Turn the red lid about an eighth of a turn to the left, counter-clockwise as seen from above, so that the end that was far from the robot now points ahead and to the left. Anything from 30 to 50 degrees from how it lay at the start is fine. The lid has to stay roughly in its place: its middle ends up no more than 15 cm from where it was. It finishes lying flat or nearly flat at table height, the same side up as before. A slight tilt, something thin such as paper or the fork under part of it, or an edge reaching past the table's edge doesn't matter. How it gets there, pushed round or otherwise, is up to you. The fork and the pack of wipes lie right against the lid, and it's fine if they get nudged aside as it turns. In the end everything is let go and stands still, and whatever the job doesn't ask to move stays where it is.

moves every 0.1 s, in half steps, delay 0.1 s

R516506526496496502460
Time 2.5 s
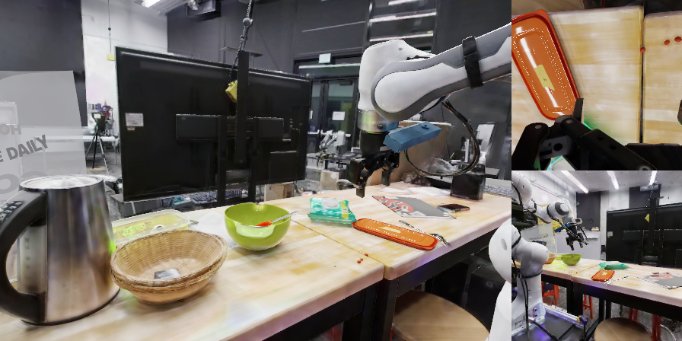C510 R576543420516596524414526456089e632471304

R532512551495494503460
R555522595489488506460
R576528632487484505460
R586534654485482506460
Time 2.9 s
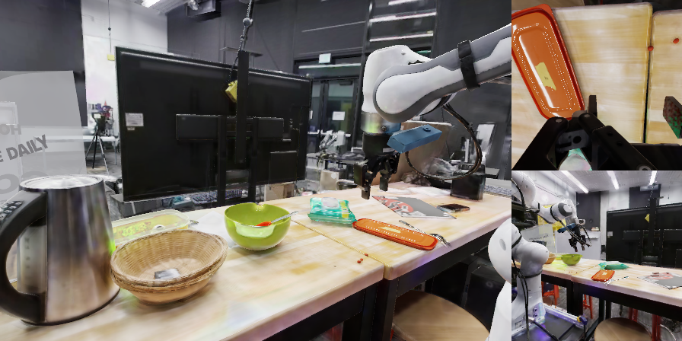C510 R582546427512597521415521451056e631468310

R589538665482482505460
R589542668483482502460
R587546669483480502463
R584552668483480502473
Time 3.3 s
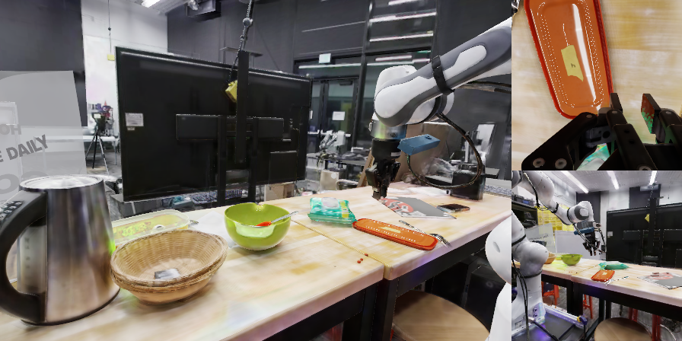C510 R597553451506599513420512441012e624461330

R580558666482480505483
R577568663482480505493
R574574662484480504500
R562574644486482503500
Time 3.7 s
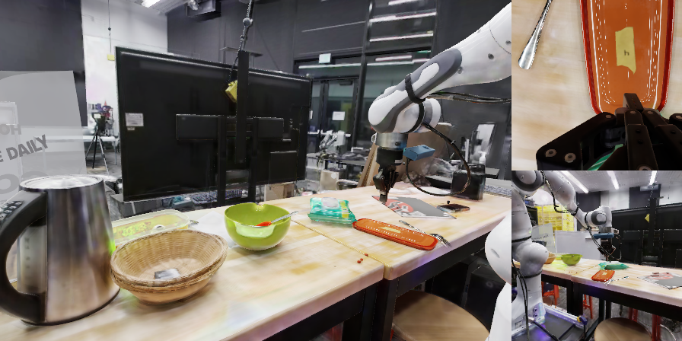C510 R608562468502600504424504435000e617459351

R553572626489484501500
R533548589494488501500
R519524558498492501500
R510502536
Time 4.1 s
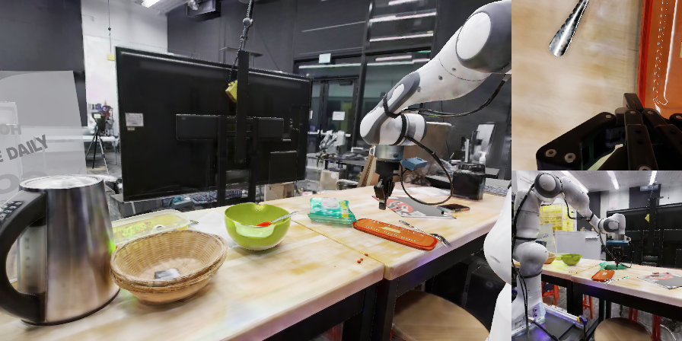C510 R614572481501600499428500430000e610462368

R505488522
R506484515
R506486511
R506490508
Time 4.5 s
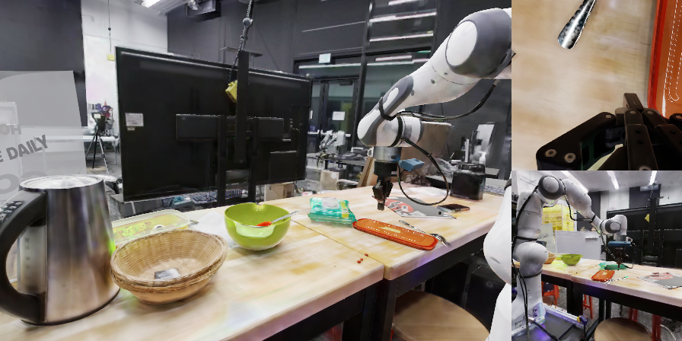C510 R614572483501600500429501429000e609463371

R505492506
R504496503
hold
hold
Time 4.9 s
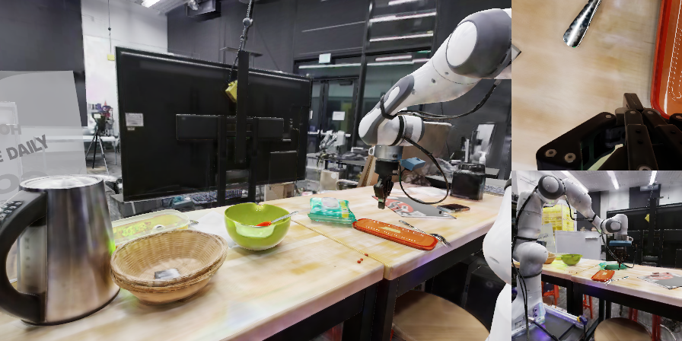C510 R614571484500600500429501429000e609463371

hold
R500514500
R502532499
R502548499
R503562501
R500558500
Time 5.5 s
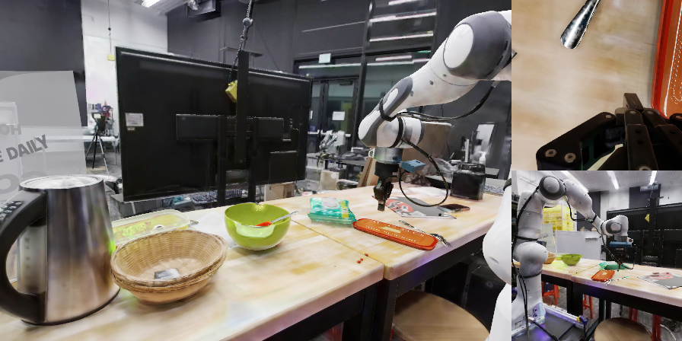C510 R614575484500600499429499429000e608464373

R499550498
R496536497
R494526497
R492518493
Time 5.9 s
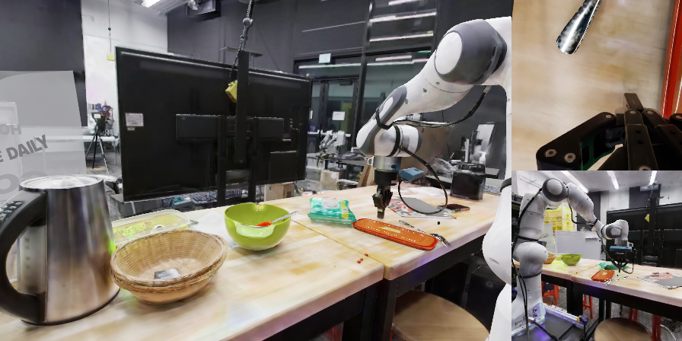C510 R615581483501600498429499429000e607465376

R488514490
R481512485
R475512479
R464508471504496500500
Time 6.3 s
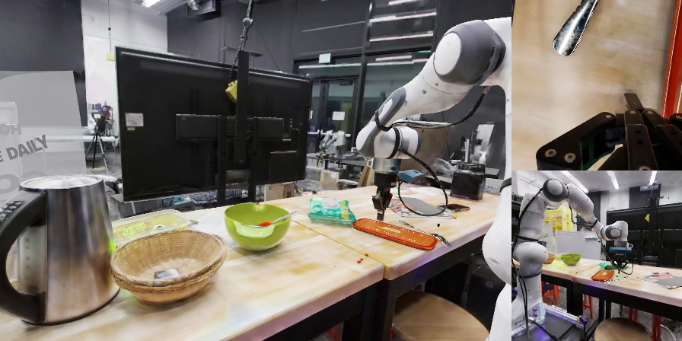C510 R614582483501600498430499429000e607465376

R454504461504492500500
R450500456504484500500
R450498452504478500500
R452498448504472500500
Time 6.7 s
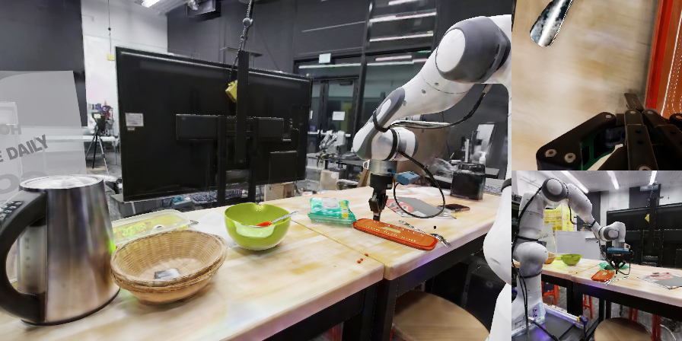C510 R608583480500600498434498425000e607464374

R456498446504470500500
R458498445504468500500
R459498443505468497500
R460498442505466497500
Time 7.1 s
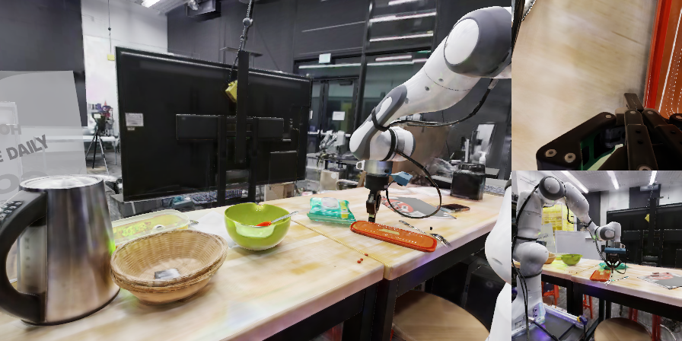C510 R602583474500600498445498416000e607463370

R461498439506466499500
R460498433504462500500
R460498424504458500500
R470498439504468500500
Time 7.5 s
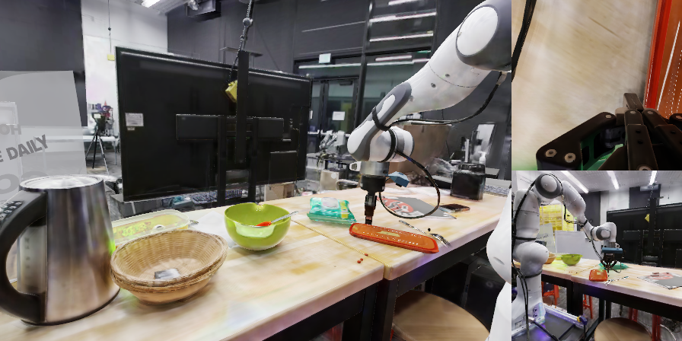C510 R597583468500600497461498408000e609461365

R472498438506468499500
R476496442507470501500
R478498441507470501500
R482496453507478501500
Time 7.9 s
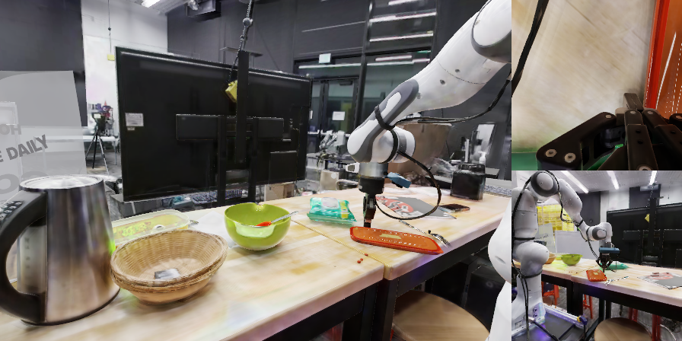C510 R593583461500600497474498403000e611460360

R486498456506480499500
R487498462506482499500
R488498464506482499500
R489498465506482499500
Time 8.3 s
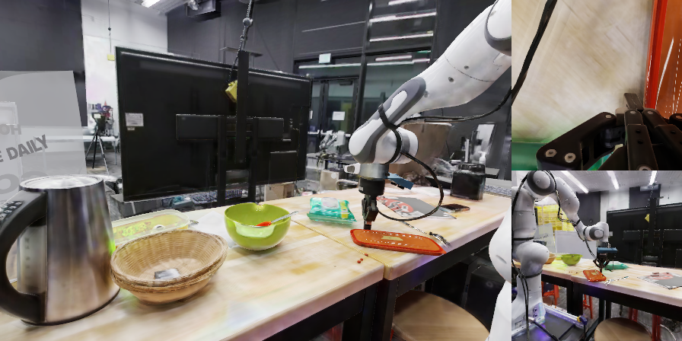C510 R592583457500600497482497402000e612459357

R489496467506484499500
R489496467506484499500
R489496467507484501500
R490498473507488501500
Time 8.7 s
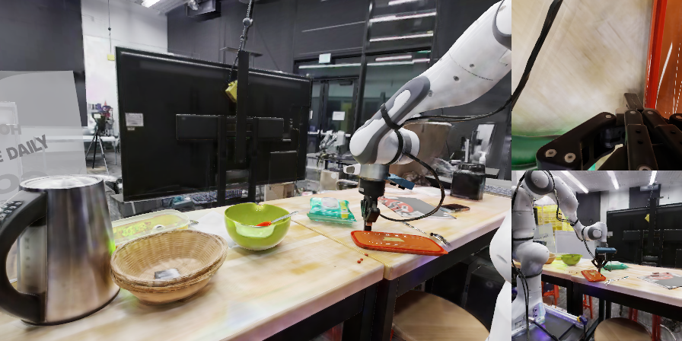C510 R591583454500600497489497401000e613459355

R493498479507492501500
R494498485506494499500
R495498487506496499500
R495498487506496499500
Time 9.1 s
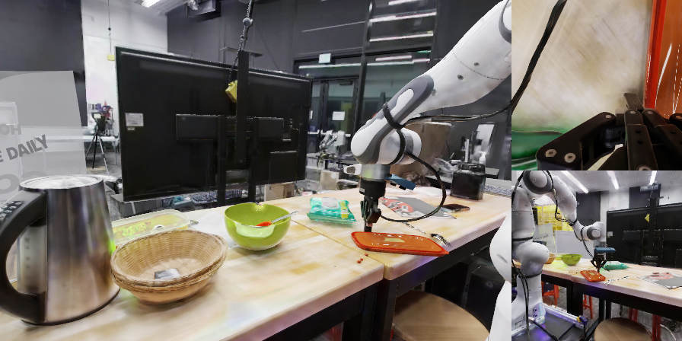C510 R591583453500600498491498400000e614459353

R495498487506496499500
R495498487506496499500
R495498487506496499500
R495498487506496499500
R494498489
R495498491
R497498495
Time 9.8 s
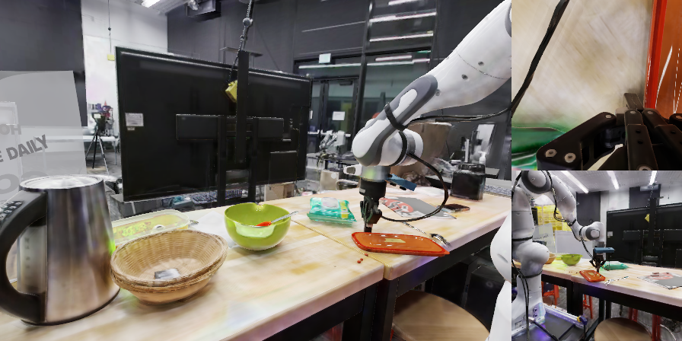C510 R590583452500600500494500400000e615459352

hold
hold
hold
hold
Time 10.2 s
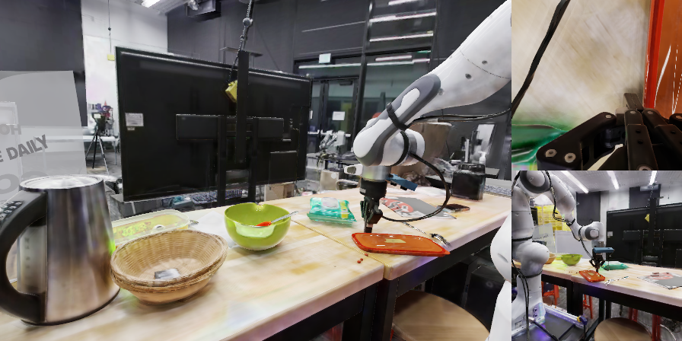C510 R590583451500600500494500400000e616459351

hold
R501480506
R502460512
R502426517
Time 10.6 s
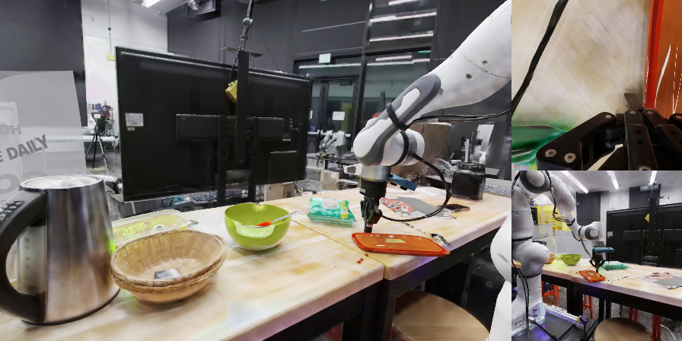C510 R590582452500600501493501400000e616458350

R504396520
R503384519496500500540
R504384516495500498540
R506408511495500498540
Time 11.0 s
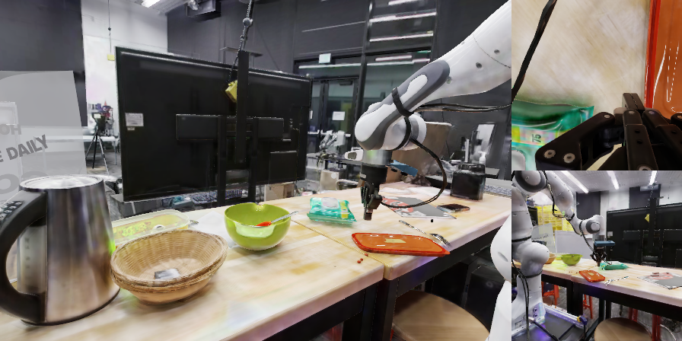C510 R590566455499600503493503400016e619458345

R505432506494500497540
R505462502494500497540
R504480500494500497540
R504492500494500497540
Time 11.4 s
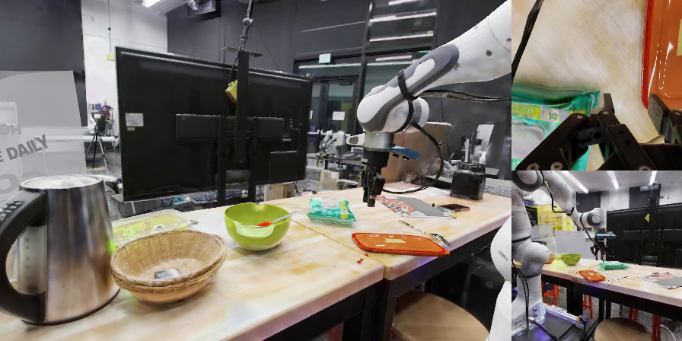C510 R590560456499600503493503400053e620458343

R504494498494500497540
R504494498494500497530
R504494498494500497521
R504494498494500497512
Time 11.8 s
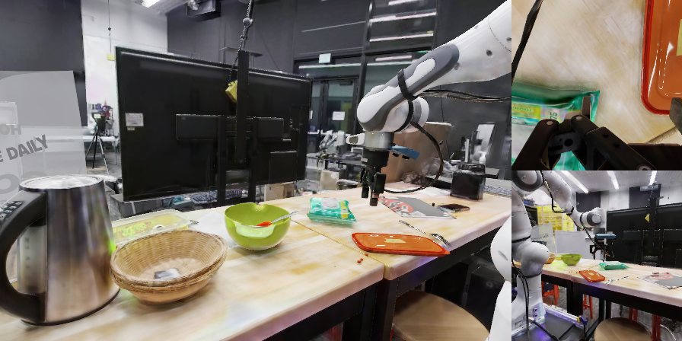C510 R590560456499600503493503400086e620458343

R504494498492500497500
R504494503495500498500
R503496505
R501500506
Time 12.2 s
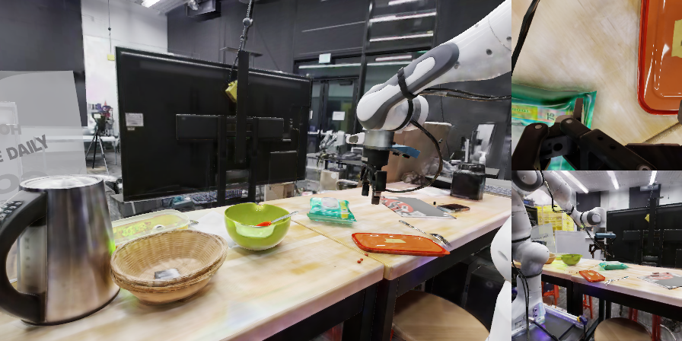C510 R590559455500600502493502400089e620458343

R502500504
R502500504
R503500505
R501500506
R501500506
R501500506
R502502504
R502502504
R501502506
R501502506
R501502506
R501502506
R501502506
R500502504
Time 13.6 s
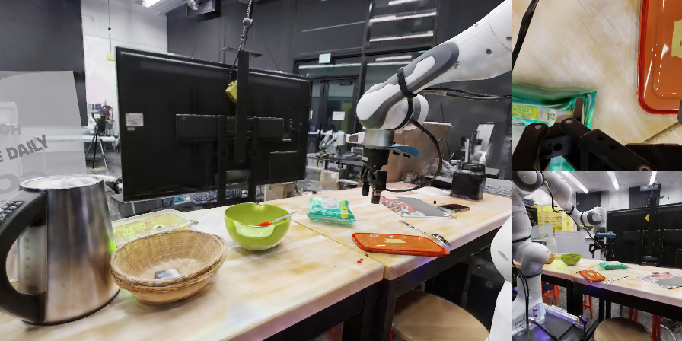C510 R590559455500600501493501400089e620458343

R500502504
hold
hold
hold
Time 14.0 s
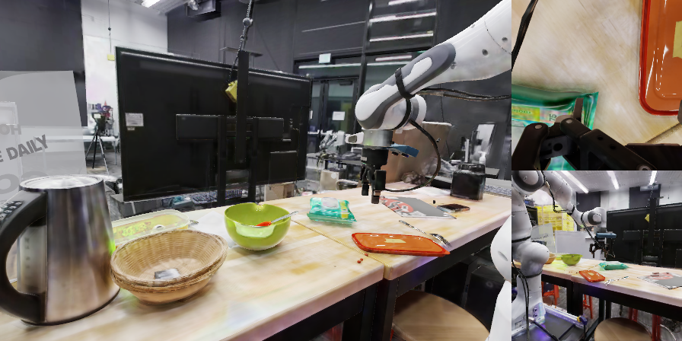C510 R591559456501600500493500400089e619458344

hold
hold
hold
hold
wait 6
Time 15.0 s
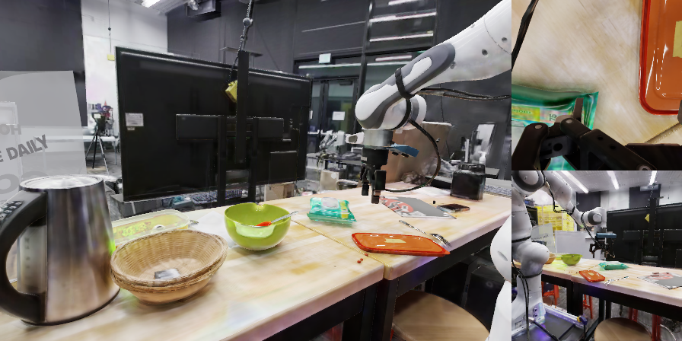C510 R591559456500600500493500400089e619458344

hold
hold
